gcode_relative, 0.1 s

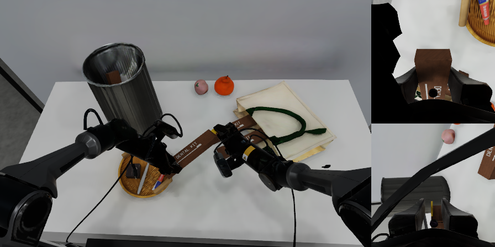R 374 -23 205, 73 59 -36, -23 -29 -93, 26. L 272 114 185, 3 -52 -85, 73 59 -34, 44. Camera -9 7 851, 54 10 -84, 7 -99 -8

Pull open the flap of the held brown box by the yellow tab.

T1 G91 G1 X-0.7 Y-0.6 Z-0.3 A0.0 B0.0 C0.0 S26.5
T2 G91 G1 X0.0 Y0.0 Z0.0 A0.0 B0.0 C0.0 S41.7
